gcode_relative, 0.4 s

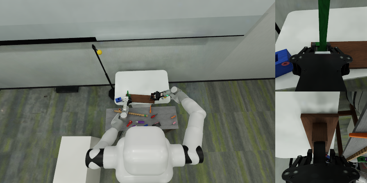R 494 -133 95, 8 69 -72, -99 11 0, 36. L 519 117 44, 89 -13 -44, -14 -99 0, 28. Camera 37 14 1368, 38 0 -93, -4 -100 -2

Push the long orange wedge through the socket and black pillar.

T1 G91 G1 X-1.4 Y-8.5 Z9.3 A0.0 B0.1 C0.1 S37.5
T2 G91 G1 X-11.3 Y0.7 Z7.0 A-0.1 B-0.2 C0.0 S27.8
